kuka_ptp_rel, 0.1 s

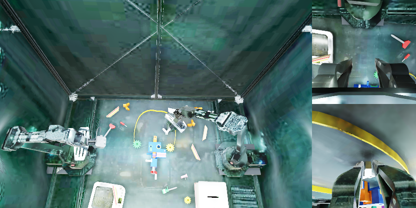R joints -39 21 19 32 48 76, 187 -91 24, -25 29 -92, -71 -70 -3, 10. L joints -3 -44 26 1 102 -4, 1 336 276, 1 -8 -100, 100 2 1, 40. Camera -226 20 1231, 44 -2 -90, 1 -100 2

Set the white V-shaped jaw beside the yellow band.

R: PTP_REL {A1 -0.02, A2 -0.03, A3 0.01, A4 0.03, A5 0.05, A6 -0.02}
R: GRIP(0.0)
L: GRIP(40.6)
